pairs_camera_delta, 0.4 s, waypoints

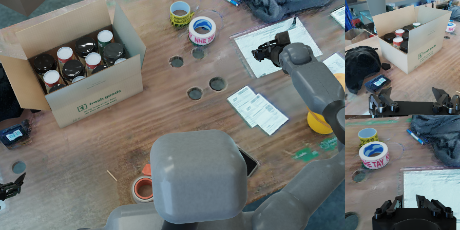R 318 -244 1679, -25 -21 95, 93 -33 17, 30. L -474 162 1296, 22 -42 88, 96 25 -12, 89. Camera 1461, 0 -47 -88

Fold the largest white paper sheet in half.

R: position x=-19 y=-1 z=+66 rotation rx=-0.5 ry=+0.2 rz=-0.1 grip=-1
